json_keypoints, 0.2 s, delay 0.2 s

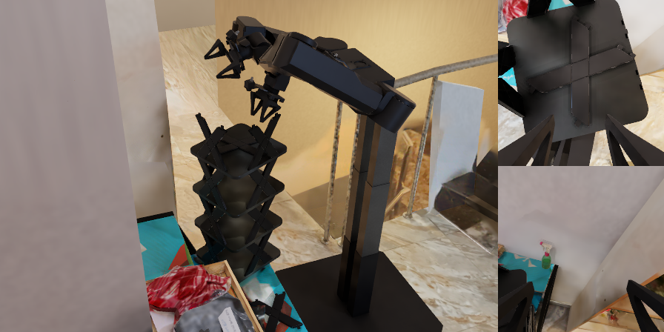R 421 -216 523, 95 2 -32, 11 -95 29, 99. L 320 -59 398, 49 10 -87, 21 -98 0, 52. Camera 916 1482 1327, -28 -78 -56, -94 34 0
{"right": {"points": [307.6, -218.4, 561.7, 414.6, -159.9, 506.3, 428.0, -273.0, 540.5]}, "left": {"points": [262.0, -71.6, 501.9, 327.7, -94.5, 397.7, 312.8, -23.9, 397.8]}}

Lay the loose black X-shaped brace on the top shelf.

{"done": true}
